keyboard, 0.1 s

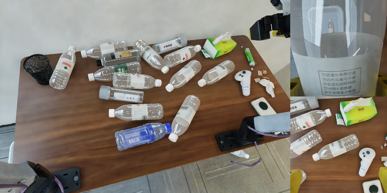R 446 368 453, -13 88 46, 97 1 24, 94. L -452 570 191, 0 100 6, 98 -1 20, 61. Camera 671, 10 88 46, 99 -12 0

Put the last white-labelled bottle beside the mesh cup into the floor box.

L> a7 f4 s12 x40
